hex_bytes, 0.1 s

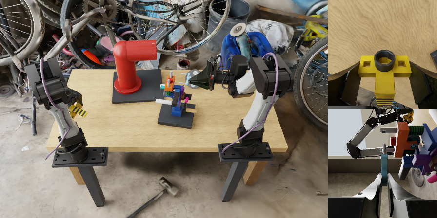R 122 758 822, -99 1 16, 1 100 0, 10. L -400 928 798, 1 96 29, 49 -26 84, 78. Camera 1402, 0 75 66, 100 0 0

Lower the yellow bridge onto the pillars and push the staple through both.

800800800800800800FFF79E9677DD6AA82695691F
